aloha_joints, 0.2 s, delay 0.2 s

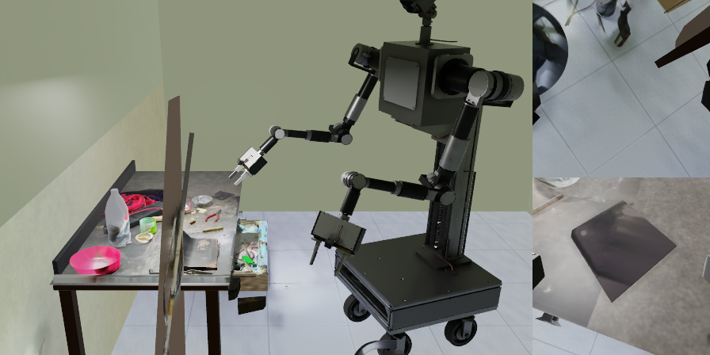R joints 111 -78 -88 -78 15 51 -6, 716 -412 73, 74 0 -67, 0 -100 0, 82. L joints -98 -101 99 -95 23 79 -48, 654 406 54, 45 17 -88, 60 -78 16, 82. Torso joints 530. Base. Camera 1307 1698 881, -31 -89 -34, -94 33 0
[-1.704, -1.757, 1.731, -1.658, 0.407, 1.377, -0.835, 1.00, 1.929, -1.359, -1.533, -1.361, 0.261, 0.898, -0.100, 1.00, 0.530, 0.000, 0.000, 0.000]

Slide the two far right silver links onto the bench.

[-1.790, -1.748, 1.737, -1.609, 0.372, 1.526, -1.006, 1.00, 1.929, -1.359, -1.533, -1.361, 0.261, 0.898, -0.100, 1.00, 0.530, 0.000, 0.000, 0.000]
